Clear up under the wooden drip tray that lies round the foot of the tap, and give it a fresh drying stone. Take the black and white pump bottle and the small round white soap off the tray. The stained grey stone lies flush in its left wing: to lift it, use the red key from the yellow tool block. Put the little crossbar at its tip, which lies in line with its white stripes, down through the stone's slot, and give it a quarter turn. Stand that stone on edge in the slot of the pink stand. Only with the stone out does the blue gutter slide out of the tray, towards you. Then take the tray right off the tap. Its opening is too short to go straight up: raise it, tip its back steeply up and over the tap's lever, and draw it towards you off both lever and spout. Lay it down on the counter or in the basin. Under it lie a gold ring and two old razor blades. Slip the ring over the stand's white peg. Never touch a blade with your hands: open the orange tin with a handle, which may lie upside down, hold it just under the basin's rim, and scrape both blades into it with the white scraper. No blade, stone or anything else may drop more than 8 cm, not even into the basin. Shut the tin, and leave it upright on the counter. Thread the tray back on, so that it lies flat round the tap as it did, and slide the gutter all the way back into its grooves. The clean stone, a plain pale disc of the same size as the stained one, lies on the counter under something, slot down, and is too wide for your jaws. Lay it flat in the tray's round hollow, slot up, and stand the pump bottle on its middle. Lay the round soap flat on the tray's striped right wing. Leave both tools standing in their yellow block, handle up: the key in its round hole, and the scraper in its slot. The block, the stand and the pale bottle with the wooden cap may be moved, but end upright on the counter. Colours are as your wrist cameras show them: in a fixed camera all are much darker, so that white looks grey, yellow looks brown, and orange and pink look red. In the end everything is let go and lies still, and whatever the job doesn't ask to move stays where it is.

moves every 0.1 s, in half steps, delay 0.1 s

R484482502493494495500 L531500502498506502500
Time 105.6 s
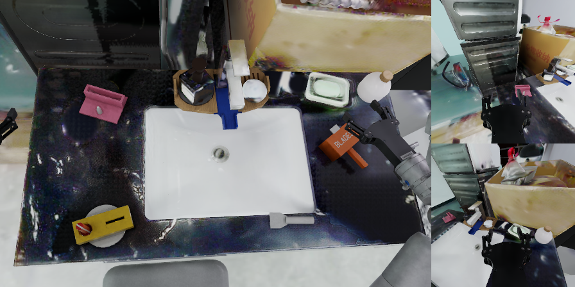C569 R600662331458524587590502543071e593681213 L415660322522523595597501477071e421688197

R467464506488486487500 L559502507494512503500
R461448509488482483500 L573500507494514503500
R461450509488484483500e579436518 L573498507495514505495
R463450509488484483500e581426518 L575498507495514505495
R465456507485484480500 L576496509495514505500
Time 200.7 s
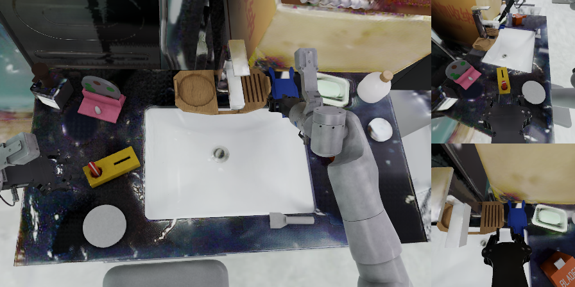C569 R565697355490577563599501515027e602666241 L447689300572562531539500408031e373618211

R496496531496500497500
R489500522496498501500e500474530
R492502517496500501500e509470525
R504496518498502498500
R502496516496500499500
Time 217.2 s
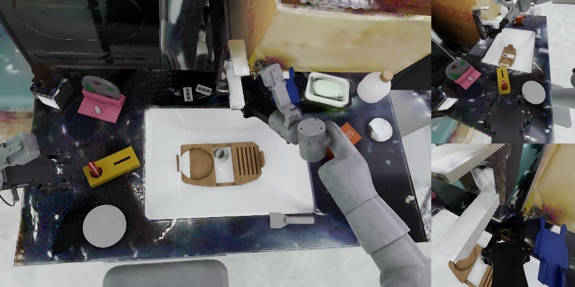C569 R546711360455558568584500555022e609656242 L447689300572562531539500408032e373618211

R494454467504500503490
R479468448506498503490
R471482433504496503490
R466482436504496503490
R462484440504496503490
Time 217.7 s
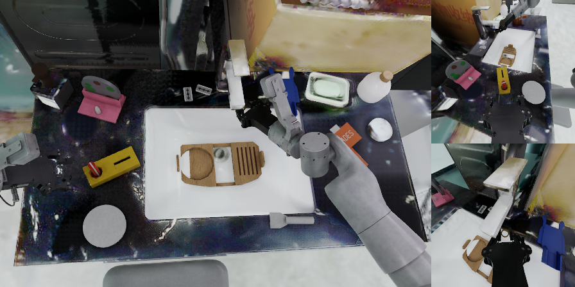C569 R541702348453554570583500556022e615653236 L447689300572562531539500408032e373618211

R456486441504496503490
R475492465e503506479
R463494476500496502490e491520493
R441494481500496502490
R422490476500494502490
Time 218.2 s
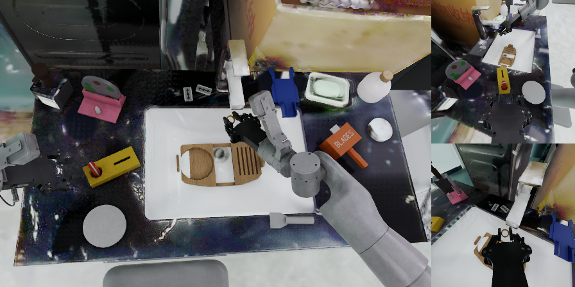C569 R531700339451552570581499558022e615655232 L447689300572562531539500408032e373618211

R422492486500494500490
R419490500500492500490
R418490504500492502490
R450490506
R450492506500496500490
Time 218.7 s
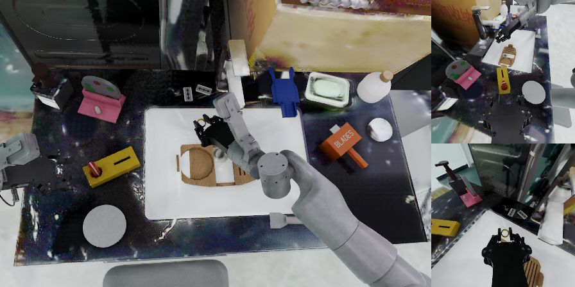C569 R513700336447553566578500562022e607662238 L447689300572562531539500408032e373618211

R438494508
R418490506500494500490e443538531
R446492505e460526519
R448490505500496502490
R438494508500496500490
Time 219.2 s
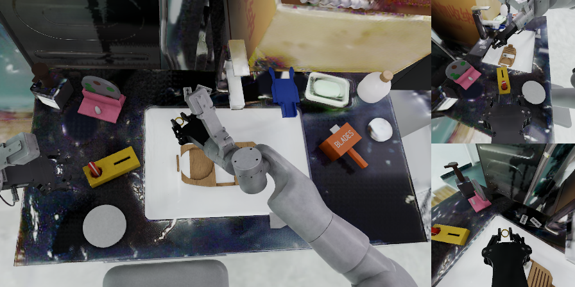C569 R501700337446554564576499565022e598668244 L447689300572562531539500408032e373618211

R420492506498494500490
R448492505
R448490505500496502490
R438494506500496500490
R420492506500494500490
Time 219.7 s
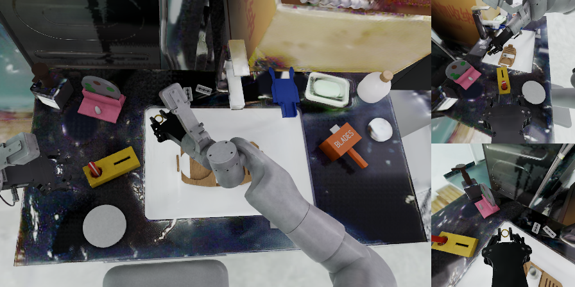C569 R485700338444556561574500568022e587671250 L447689300572562531539500408032e373618211

R448490505
R450492504500496500490e455510514
R438496508500496498490e442510519
R424492504498494500490
R448490503
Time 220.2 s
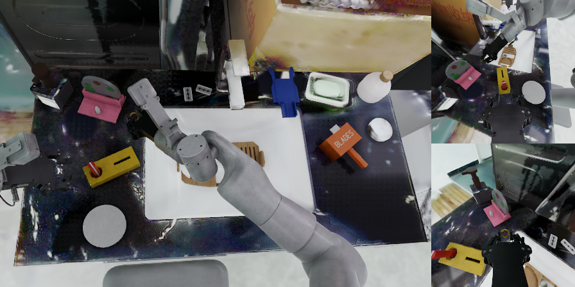C569 R470700339442557558571500571022e576673255 L447689300572562531539500408032e373618211

R458492505500496500490
R460494505
R462494503
R468494502500498500490
R474494503
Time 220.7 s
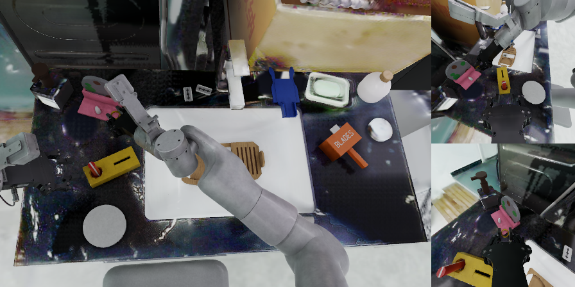C569 R462700339441557557570500572022e568673258 L447689300572562531539500408032e373618211

R478492503
R482494502500498500490
R484496502
R484496504
R484496502
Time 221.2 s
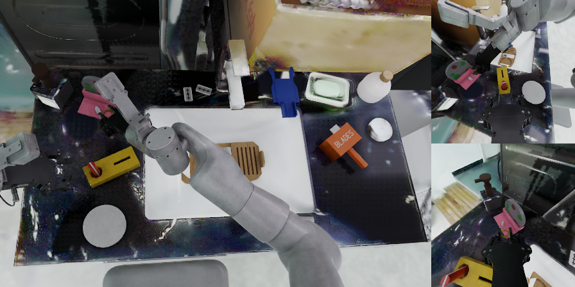C569 R458700339441558556569500573022e564672259 L447689300572562531539500408032e373618211

R488494503
R492494503
R496496502
R498496502
R498496502
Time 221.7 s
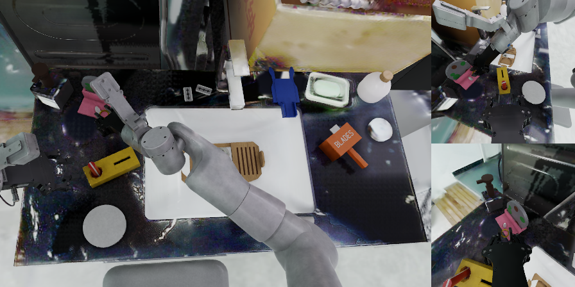C569 R456699339440558556569500573022e563672260 L447689300572562531539500408032e373618211

R498496502
R498496502
R498496502
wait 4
R488502514
R475504527
R478502519
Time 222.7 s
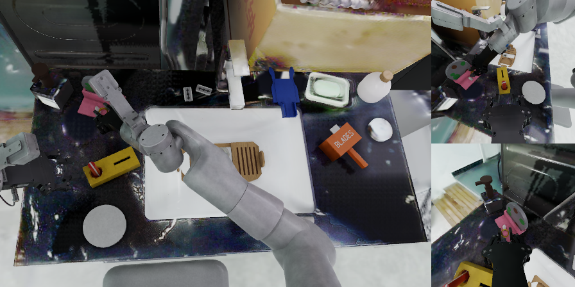C569 R454700342441558556569500572022e561671261 L447689300572562531539500408032e373618211

R480502515
R480508515
R481506512
R491510505
R496514501e503492508
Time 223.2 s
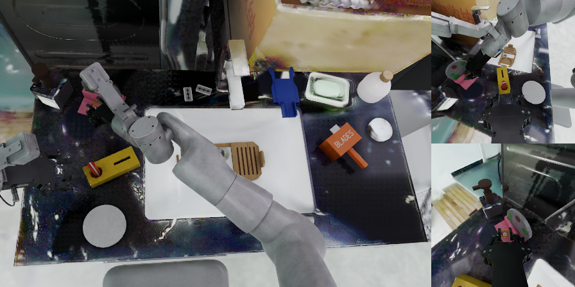C569 R450701345441557556569500572022e556669264 L447689300572562531539500408032e373618211

R500518498e507492507
R504510503
R504510503
R502512502
R502516500
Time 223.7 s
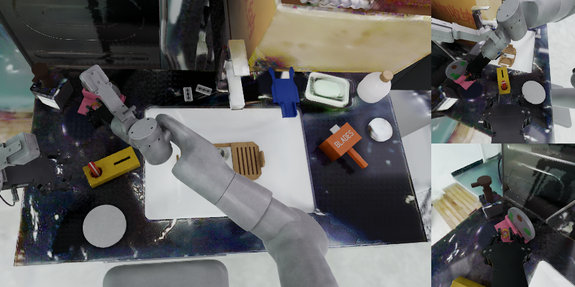C569 R450704346440557556569500573022e557668264 L447689300572562531539500408032e373618211

R502516498
R501512496
R501508496
R500504498
R500504498
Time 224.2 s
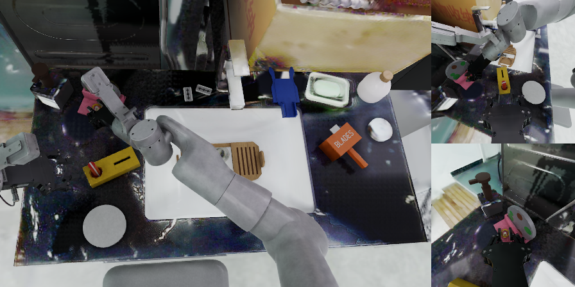C569 R450706346441557556569500573022e557668264 L447689300572562531539500408032e373618211

R500504498
R500504498
R500502498
hold
hold
R500502498500498500514
R500502498500498500509
R502502500500500500507
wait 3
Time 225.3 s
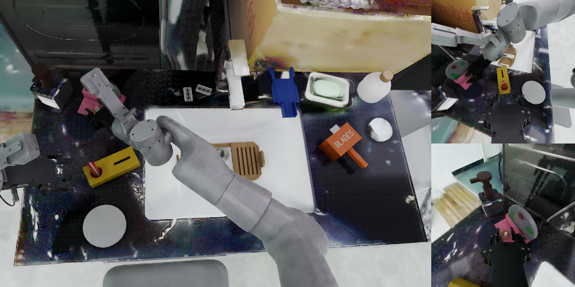C569 R450706345440557556568500573031e557668264 L447689300572562531539500408032e373618211

hold
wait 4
R514474486
R527448474
R538438469500498500500
R544442466
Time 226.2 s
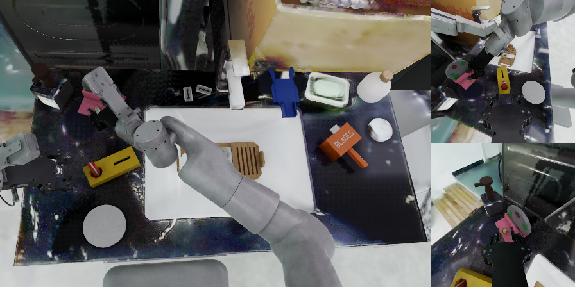C569 R454698341440558555568500573031e563669263 L447689300572562531539500408032e373618211

R556468467499494496500
R564494466497490494500
R573506469497490494500
R548502482499494496500
R548504480499494496500
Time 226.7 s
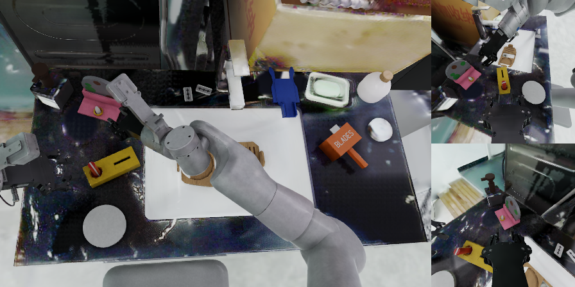C569 R468694334439560551563498577031e578667260 L447689300572562531539500408032e373618211

R555504471498490496500
R573508469497490492500
R550506482499494494500
R548504482499492496500
R555504471498490496500
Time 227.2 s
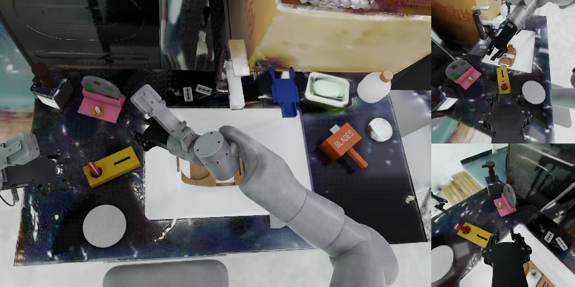C569 R480694327436563545556498583031e591663256 L447689300572562531539500408032e373618211

R571506471497490494500
R546504482499494496500
R550506484499494494500
R557504471497490494500
R571504471499490494500
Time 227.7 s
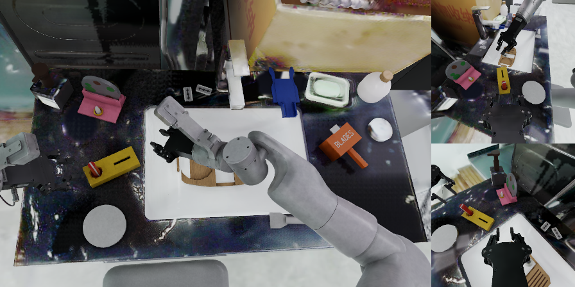C569 R494696320435566538549498587031e603657250 L447689300572562531539500408032e373618211

R546502484501494496500
R548504482499494494500
R557504471497490494500
R573504471499490494500
R548502482499494496500
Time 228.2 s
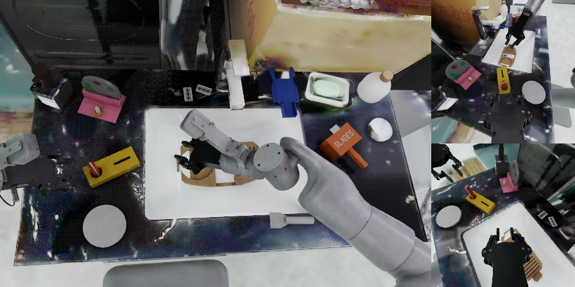C569 R508696313435568532542497591031e614648243 L447689300572562531539500408032e373618211

R548504482499494494500
R555504471497490494500
R571506471497490494500
R548504482499494496500
R550504482499494494500
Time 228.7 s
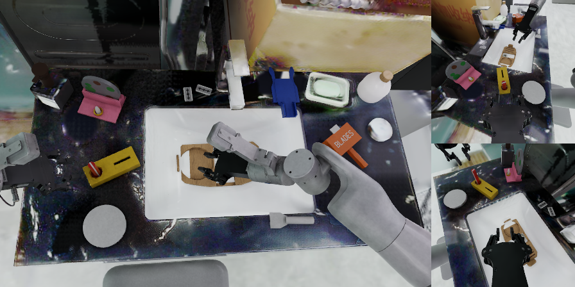C569 R521697308435571527535496593031e621639234 L447689300572562531539500408032e373618211

R557504469497490494500
R571506469497490494500
R548506480498494496500
R548506480499496494500
R559506472499492494500
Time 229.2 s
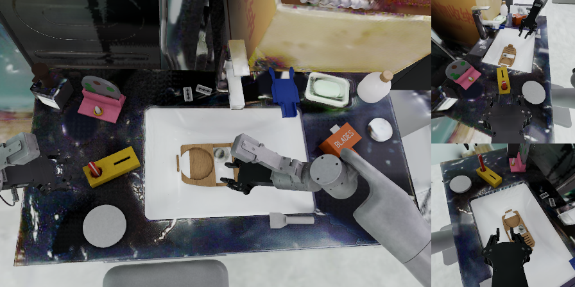C569 R533697302436574521527496596031e625630227 L447689300572562531539500408032e373618211

R570508467497490494500
R548506480498494496500
R550506482497494494500
R559506472497490494500
R573506471497492492500
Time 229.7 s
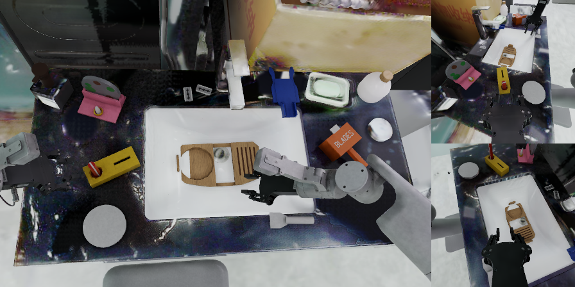C569 R547698295437576514518497598031e627623220 L447689300572562531539500408032e373618211

R548506480497496494500
R548506480498496496500
R559506470498490496500
R575508468497490492500
R548504480497496494500
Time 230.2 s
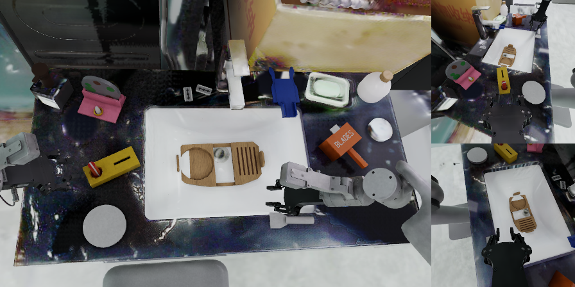C569 R561699288439579508510497599031e628616213 L447689300572562531539500408032e373618211

R548504480498496496500
R559504470498490496500
R569508471497492494500
R548504480497494494500e497472494
R538504483498496496500e496474499
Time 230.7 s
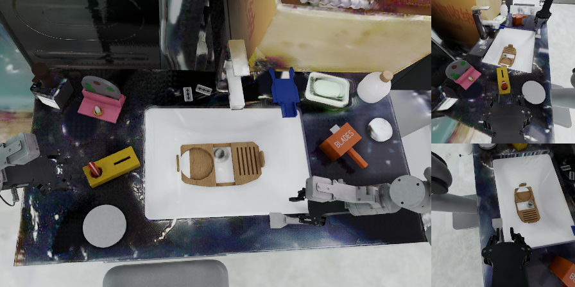C569 R573699283442581504504498600031e628610210 L447689300572562531539500408032e373618211

R537508477498496496500
R536508479498496496500
R530504486498496496500
R523504489
R519502492498498498500
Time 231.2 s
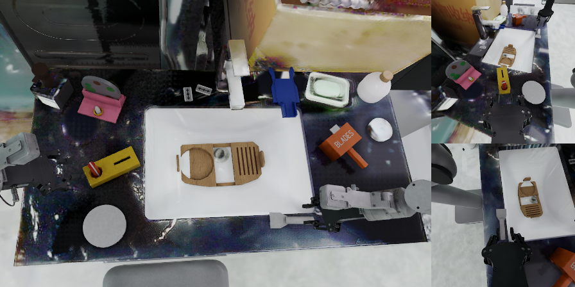C569 R580700279443582501500499600031e627606209 L447689300572562531539500408032e373618211

R517502492
R515502494500498498500
R515502492
R515502492
R511502493498498498500
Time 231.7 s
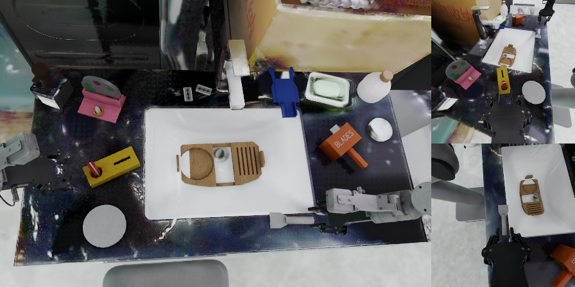C569 R584700277444583500498499600031e627606208 L447689300572562531539500408032e373618211

R505502495
hold
hold
hold
R490518501
R480532503
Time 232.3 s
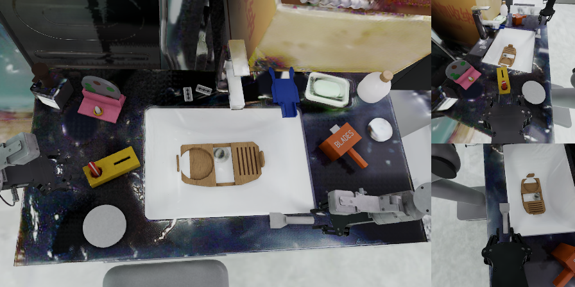C569 R584702277445584499497500600031e627606209 L447689300572562531539500408032e373618211

R482526500
R482522498
R484522500
R484520498
R488514500
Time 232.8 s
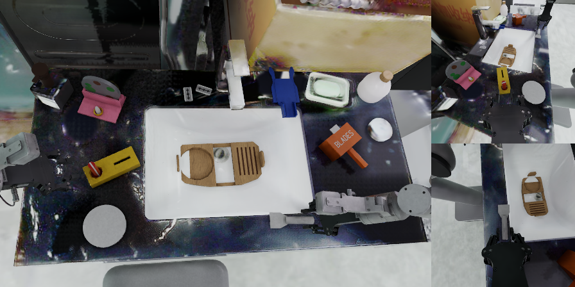C569 R580708277445583499497500600031e627609211 L447689300572562531539500408032e373618211

R490512497
R490512497
R490512497
R490510499
R492510499
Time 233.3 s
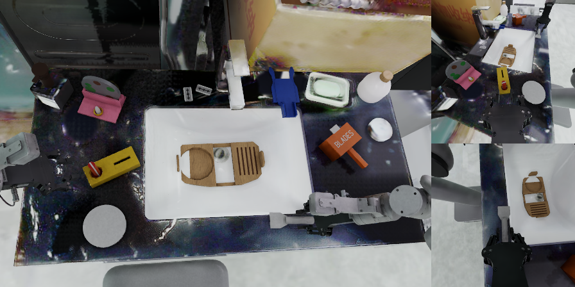C569 R578710277445583499497500600031e628611212 L447689300572562531539500408032e373618211

R494512497
R496508497500502500469
R498504498500502500469
R500502498500500500481
R500500498500500500484
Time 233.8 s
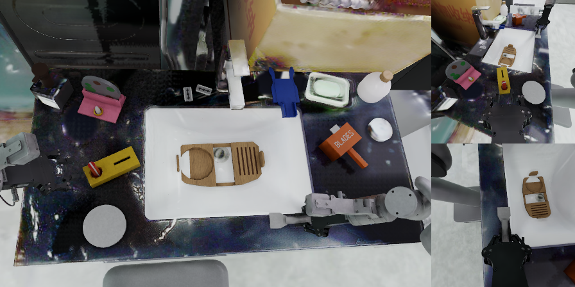C569 R577712277445583499498500600016e628611212 L447689300572562531539500408032e373618211

R500500498500500500484
R500500498500500500484
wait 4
R498472500
R496444502
R476442521512490497490
R456456536522482495490
R457470530518484498490
